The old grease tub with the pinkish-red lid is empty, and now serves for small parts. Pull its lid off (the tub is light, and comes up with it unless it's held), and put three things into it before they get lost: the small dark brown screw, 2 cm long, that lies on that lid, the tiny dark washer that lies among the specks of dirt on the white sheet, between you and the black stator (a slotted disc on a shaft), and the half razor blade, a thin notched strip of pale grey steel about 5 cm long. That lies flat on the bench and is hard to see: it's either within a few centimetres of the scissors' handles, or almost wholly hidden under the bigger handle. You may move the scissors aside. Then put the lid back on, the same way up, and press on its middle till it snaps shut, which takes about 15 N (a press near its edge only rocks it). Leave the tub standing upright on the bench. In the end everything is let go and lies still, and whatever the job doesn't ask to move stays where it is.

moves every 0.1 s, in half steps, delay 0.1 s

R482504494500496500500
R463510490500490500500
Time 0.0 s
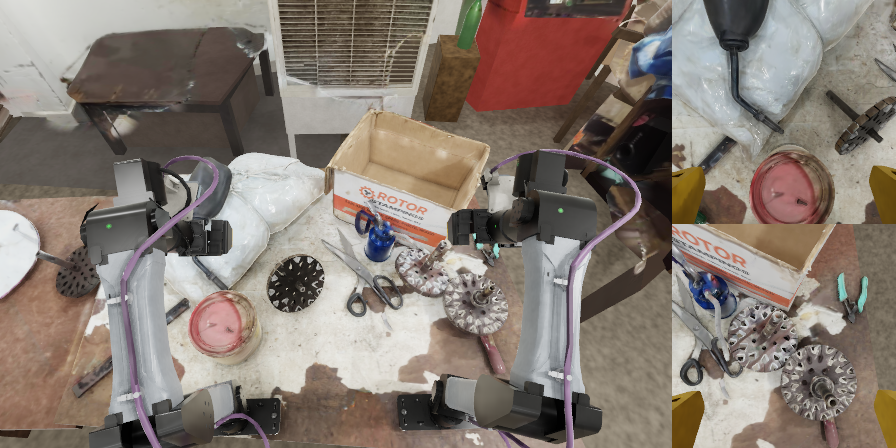C556 R573648346501588548600499500093 L434648341501587549600499501093

R437518481500484500494
R424516475503482500494
R420510474507482500500
R447502484508490499500
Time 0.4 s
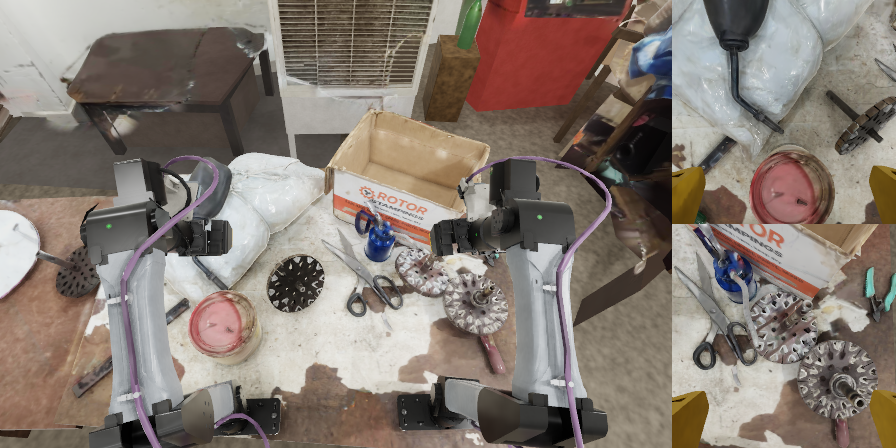C556 R562653343494589545599500512088 L434648341501587549600499501093

R449504488507492500494
R442508488507490500494
R424514482507484500500
R445508487507490500500
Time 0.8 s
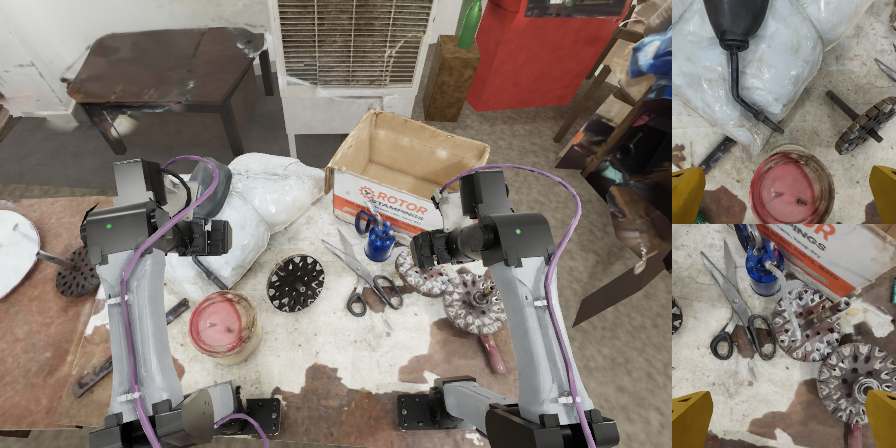C556 R551655340490589544597500523083 L434648341501587549600499501093

R448506490509492501494
R443508490509492501494
R426514483506486502500
R444506489506492502500
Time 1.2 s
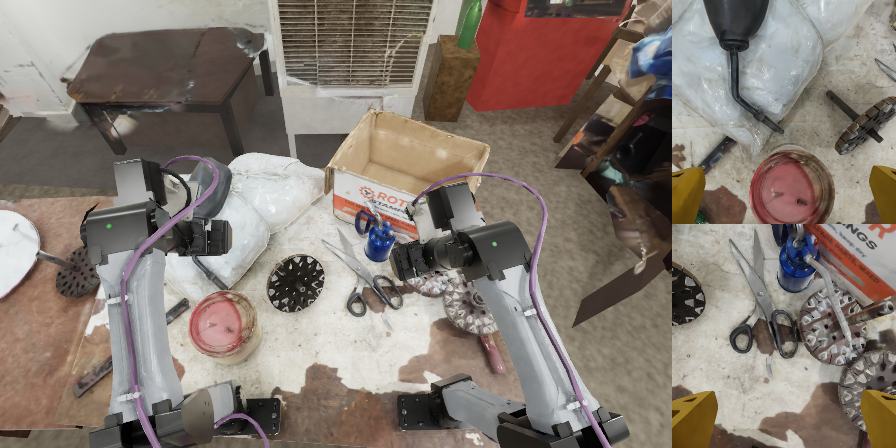C556 R540658336485589543594500533078 L434648341501587549600499501093

R447506491508494503495
R441508489509492501495
R425516485508486503500
R444508492508492503500
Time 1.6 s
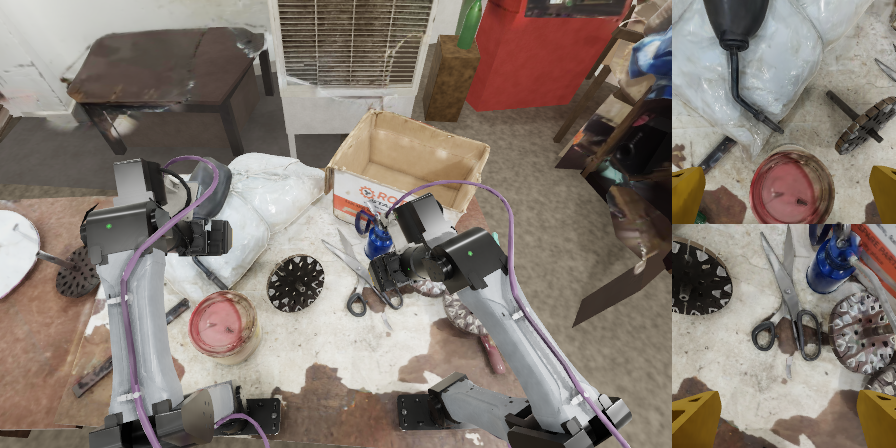C556 R529661333481589541591500542074 L434648341501587549600499501093

R445508494508494503494
R438512494506492502494
R419520488504486501500
R439520495504492501500
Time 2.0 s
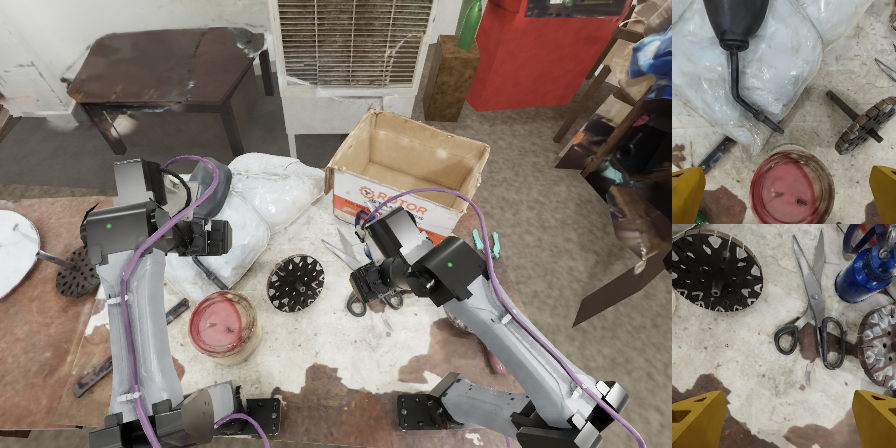C556 R519662329476588540586501551068 L434648341501587549600499501093

R438520497504492501494
R435518495505490504494
R417520489503486502500
R435518495503490502500
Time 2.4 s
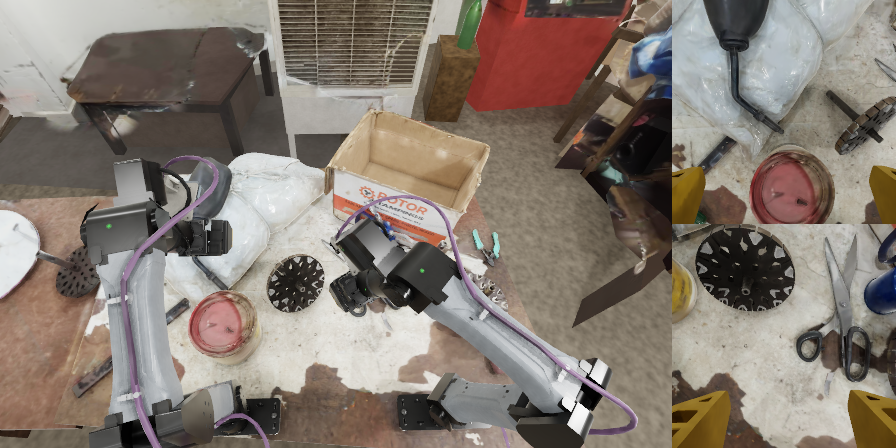C556 R508666326472589537581501559063 L434648341501587549600499501093

R435518495504490501495
R430514494505490504495
R415518488505484504500
R432514495505488504500
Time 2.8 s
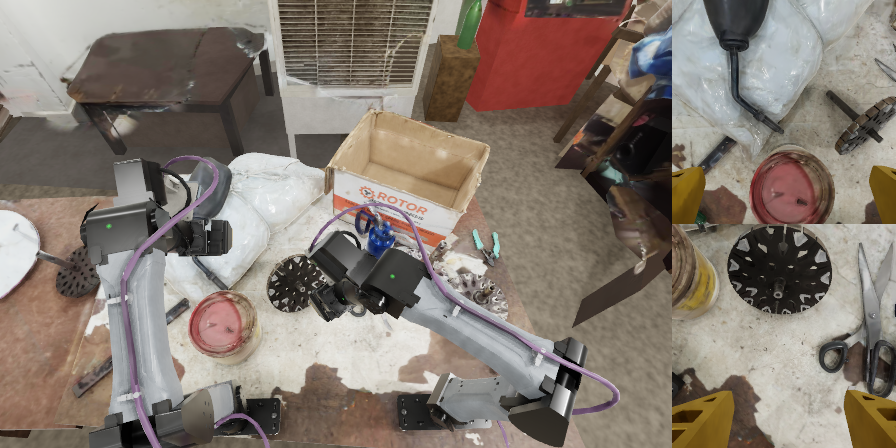C556 R498670323470589534575501566059 L434648341501587549600499501093

R429508495506488505494
R421504492507488508494
R406506486507482508500
R422498495506488509500
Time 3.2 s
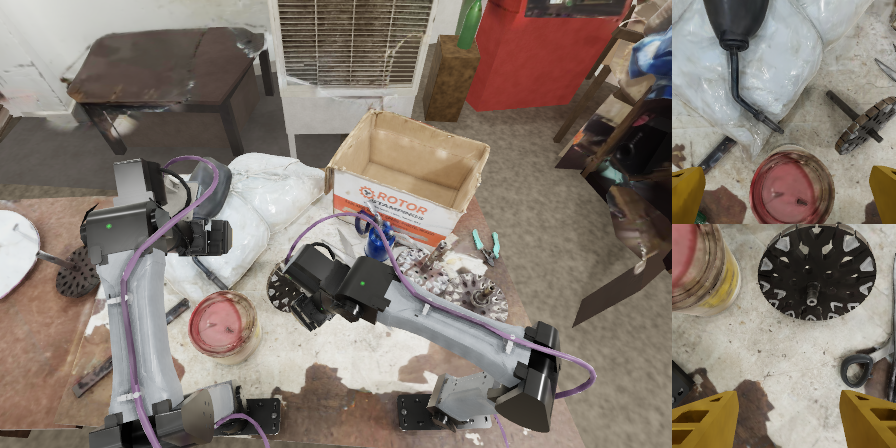C556 R488675319468590530569500573054 L434648341501587549600499501093

R421494497507488510494
R416494493507484510494
R399498486506480509500
R418500490506482509500
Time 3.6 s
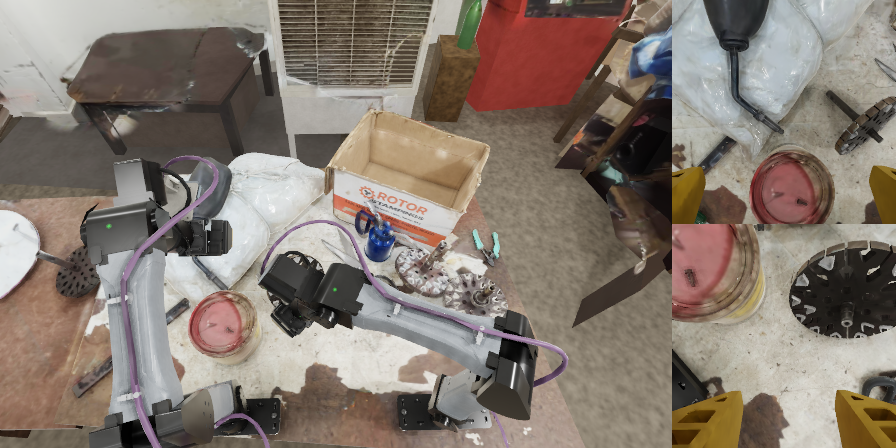C556 R477677317465590528563500578048 L434648341501587549600499501093

R418502490504480508495
R415502488503478510495
R397504482503472510500
R415504485503476510500
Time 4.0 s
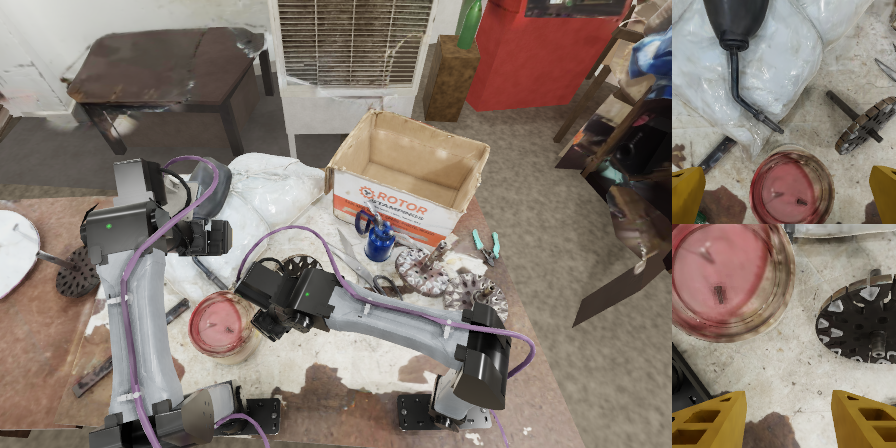C556 R466680315463589526556499583044 L434648341501587549600499501093

R419506488501478508500
R424502492501480508500
R419502493501480508500
R425506490501482508500
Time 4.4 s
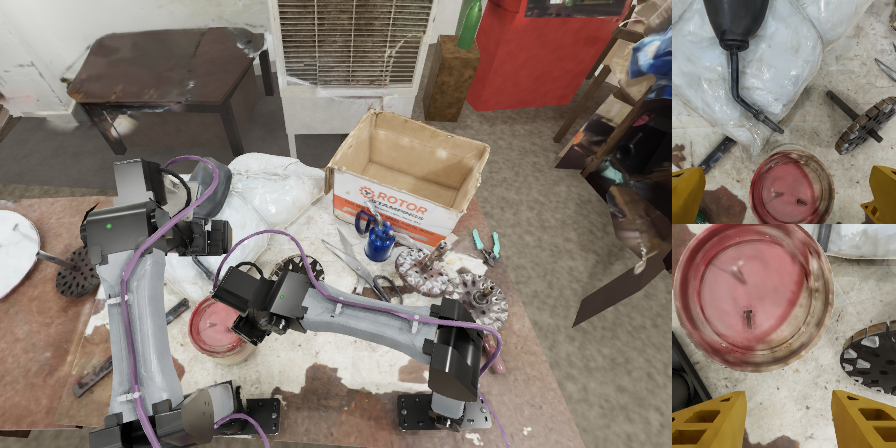C556 R456683314460589522549500587044 L434648341501587549600499501093

R438506490501484508500
R451500492501486508500
R455496494501488508500
R456494495501488508500
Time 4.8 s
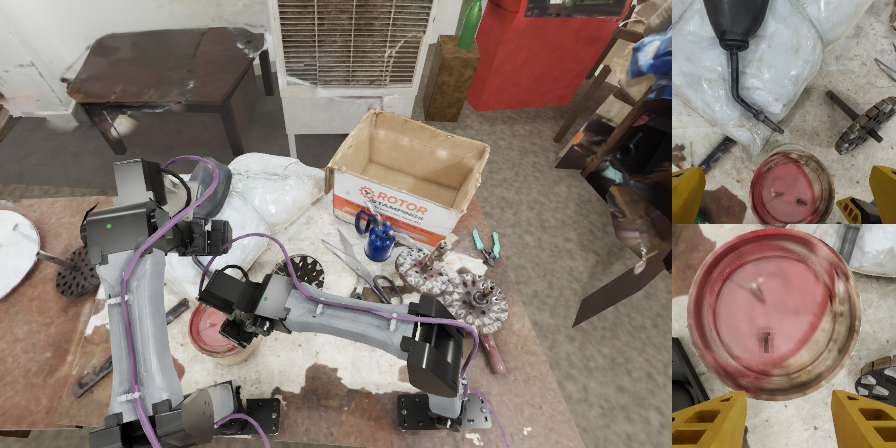C556 R450686314459589520543500590044 L434648341501587549600499501093

R455496494500488507500
R458498494501488506500
R459500492501488506500
R461502492501488506500
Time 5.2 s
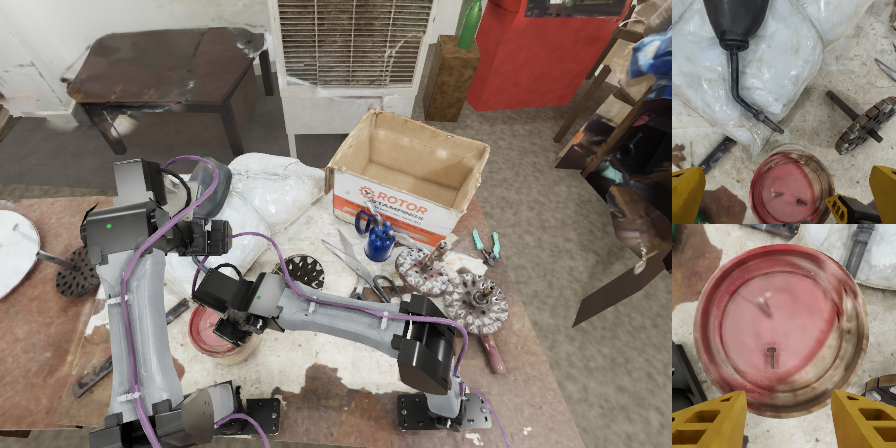C556 R447687314458588519541500591044 L434648341501587549600499501093

R466500492499490504500
R470496493501492506500
R475492494500494507500
R479492492501494506500
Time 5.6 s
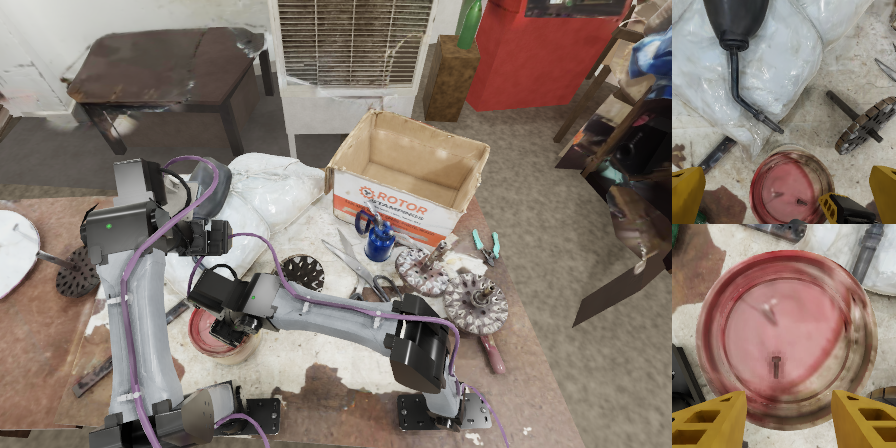C556 R445688314457589518539500592044 L434648341501587549600499501093

R479492492501494506500
R479492492501494506500
R482494494499496504500
R487498498
R493502500
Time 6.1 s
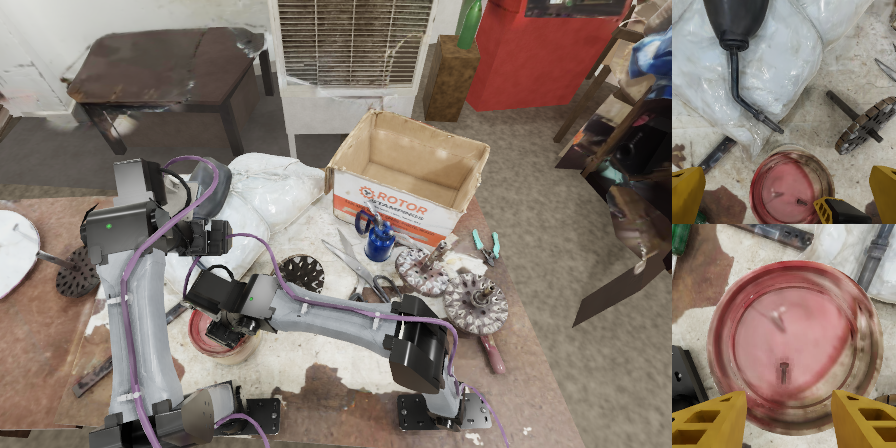C556 R443687313455588518537500593044 L434648341501587549600499501093

hold
hold
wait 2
R500508500498502499495
R500516500497502498495
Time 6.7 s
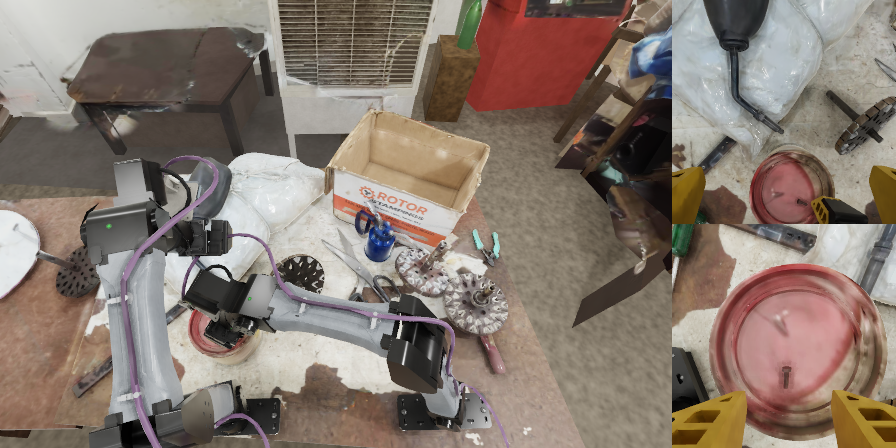C556 R442687313455588517537501593043 L434648341501587549600499501093

R498536499495506494486
R500548497491510491488
R501548498491510491494
R502542497491510491495
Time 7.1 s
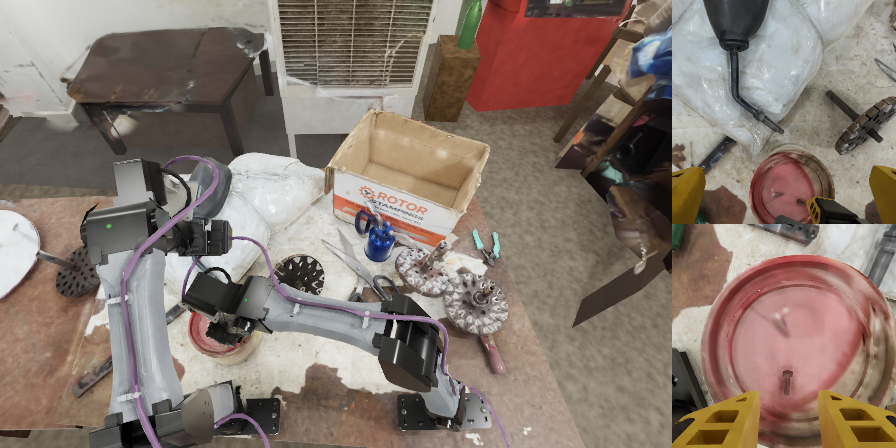C556 R442692313458589516538501592029 L434648341501587549600499501093

R504534498493510492495
R504528498495510494500
R504522498495508496500
R504518498495506496500
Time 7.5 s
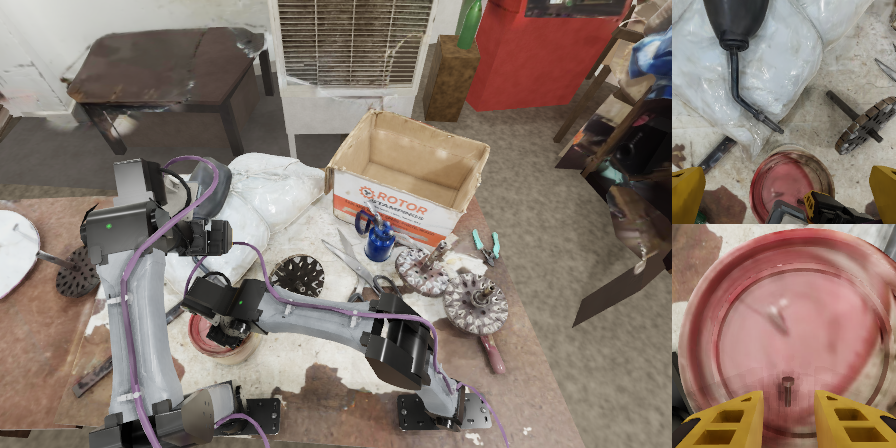C556 R442697313461591515540502591025 L434648341501587549600499501093

R504520498496506495500
R507526498495506494500
R507522498496506495500
R507516498496506495500
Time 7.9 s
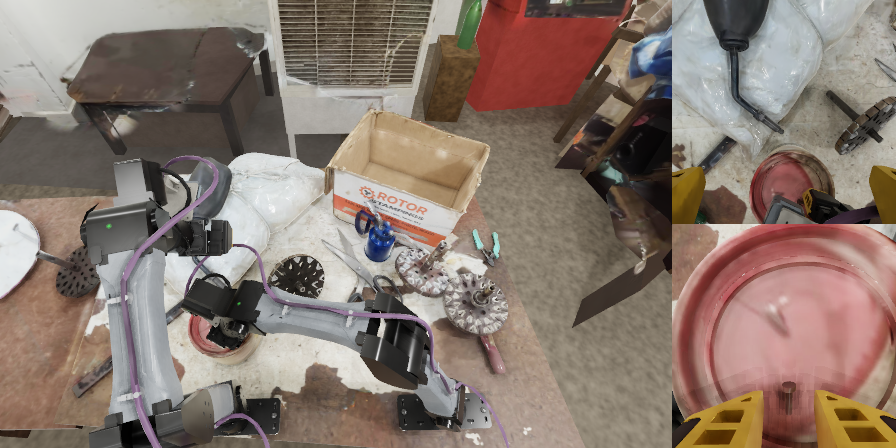C556 R441699313463592514541502591025 L434648341501587549600499501093

R507514498498504496500
R507514498498504496500
R507512498498504496500
R507512498498504496500
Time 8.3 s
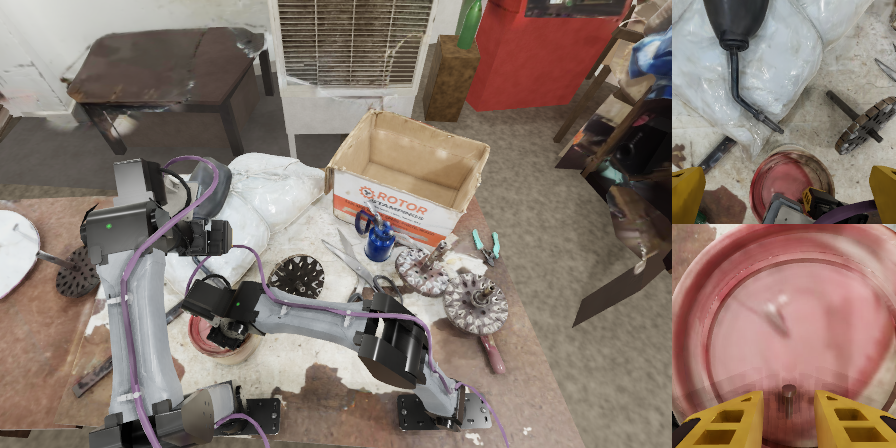C556 R441700313463592514541503591025 L434648341501587549600499501093

R507510498498504496500
R507510498498504496500
R507508498498504496500
R507508498
R507508498
R507508498
R507508498
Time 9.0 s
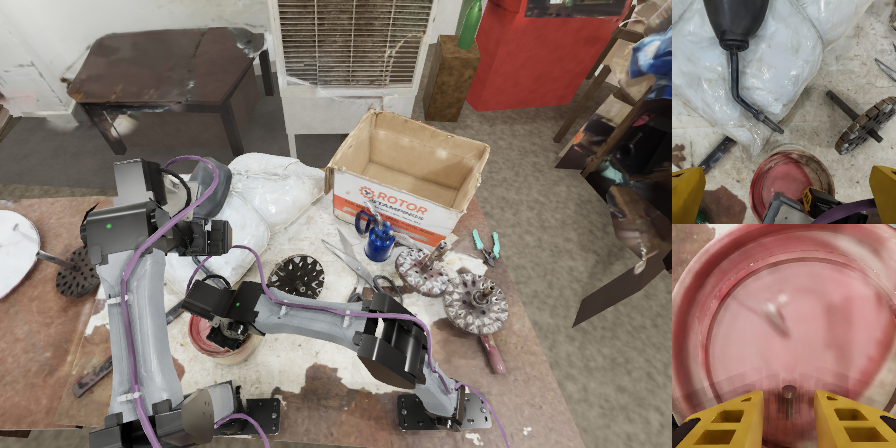C556 R441700313463592514542503590025 L434648341501587549600499501093

R507508498
R507508498
R507508498
R507508498
R507508498
R507508498
R507508498
R507508498
R507508498
R506506499
R506508499
R506506499
R504506498
R503506500
R503504500
R503506500498500499476
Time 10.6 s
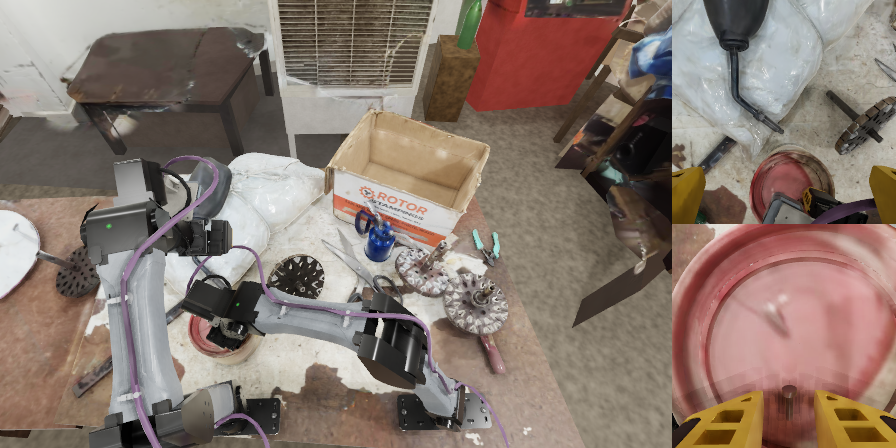C556 R441700313463592514543503590025 L434649341501587549600499501093

R503504500498500499476
R503504500498500499492
R503504500498500499495
R503506500498500499495
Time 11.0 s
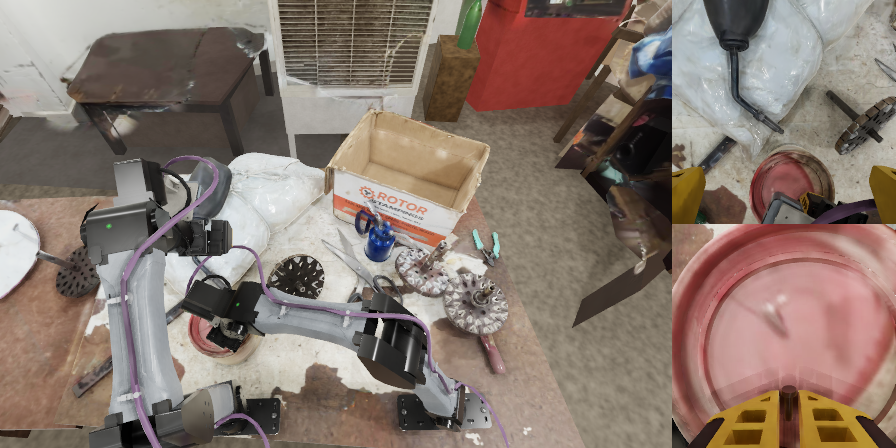C556 R441700313463592515543503590007 L434649341501587549600499501093

R503504500498500499495
R503504500
R503504500
R501504498
R503504500
R503504500
R501504498
R501504498
R503504500
R504486498500500500495
R504468498502498504495
R534446495506496509495
R561422490509494514495
R588424488511494518495
R587426492512492524495
R576428501515494531495
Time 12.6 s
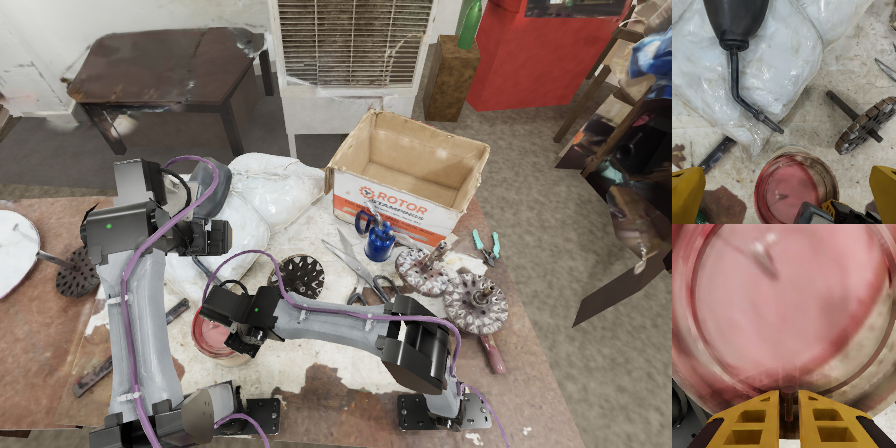C556 R454700309466593514541502591007 L434649341501587549600499501093

R533426512515494533495
R529432518517496535495
R529436521519496539495
R550440517519494541495
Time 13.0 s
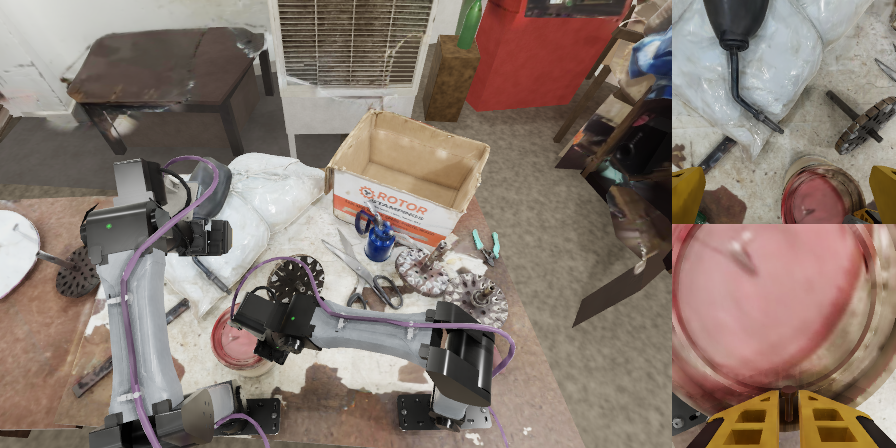C556 R467700306462591514538501592007 L434649341501587549600499501093

R540470519517496535495
R515498521514496528495
R495520521512498524495
R491550523509500514495
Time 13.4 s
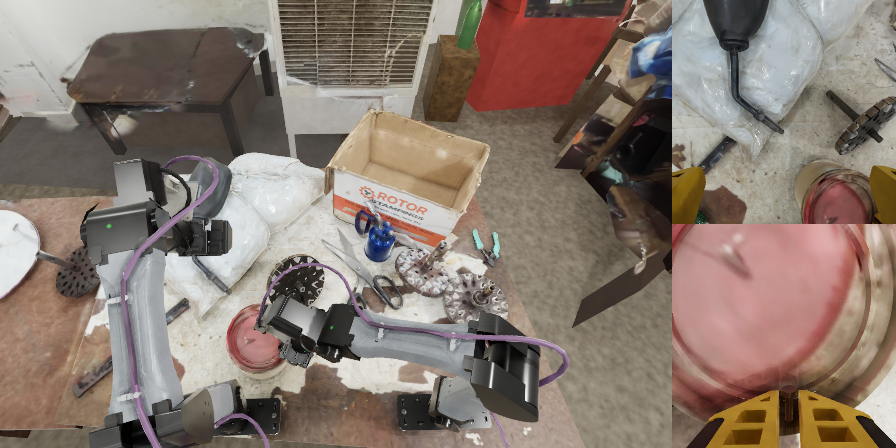C556 R473700306452586516536503593007 L434649341501587549600499501093

R502578524506502502495
R517602520504504488495
R525598516502504484495
R541614508497504473495
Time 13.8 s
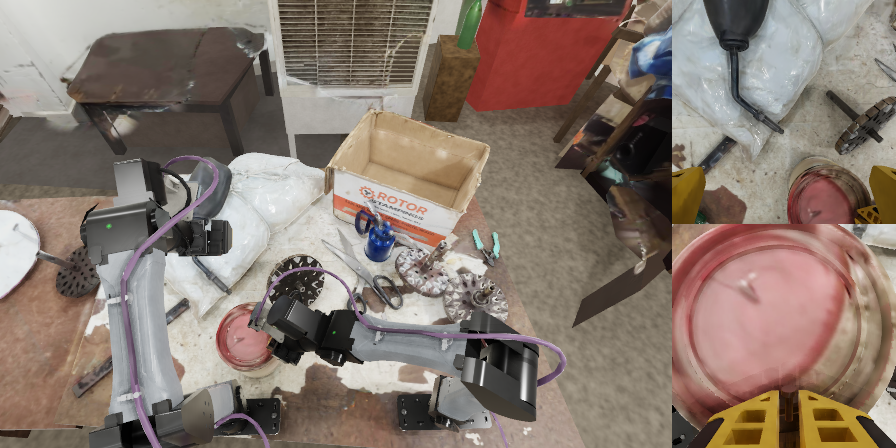C556 R465699308438576520534504594007 L434649341501587549600499501093

R500500500500500500495
R500500500
R512500494
R514508498498500493495
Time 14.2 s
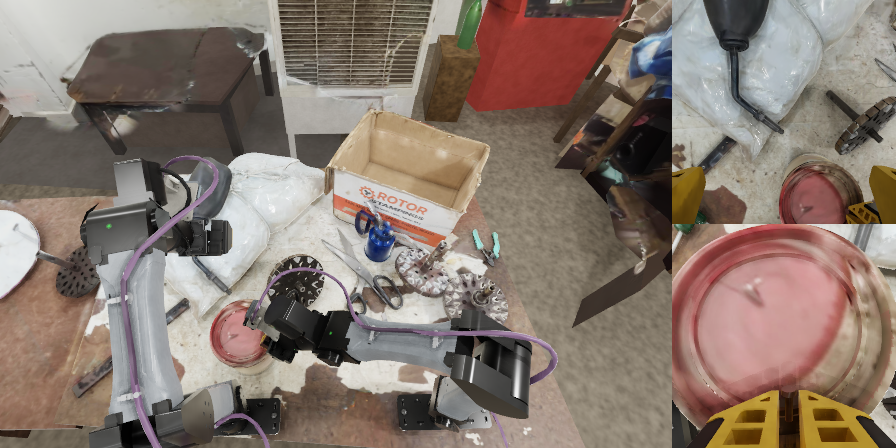C556 R462699309435573521534503594007 L434649341501587549600499501093

R514508498498500493495
R514500498
R514490498500500497495
R514470498500500503495
R514450498504500508495
R514428498505500514495
R511408498507500520495
R522402501511502525495
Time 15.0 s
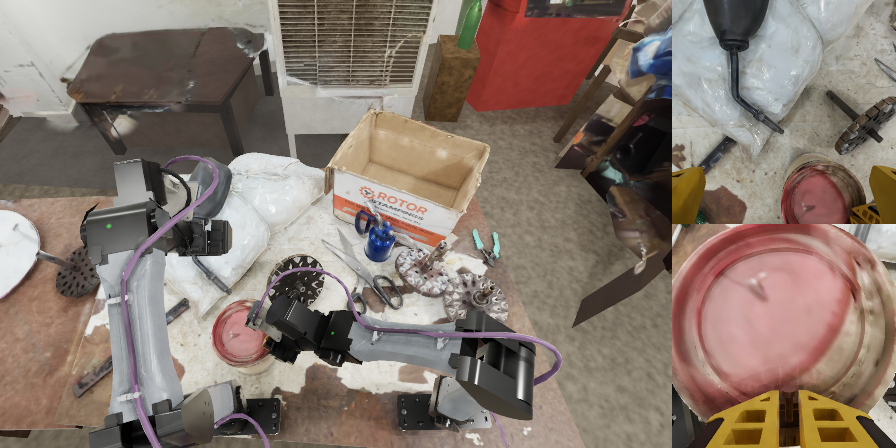C556 R464699309436575520534504594007 L434649341501587549600499501093

R530398502515504531495
R548408505516506532495
R556416511518510530495
R559426514517510527495
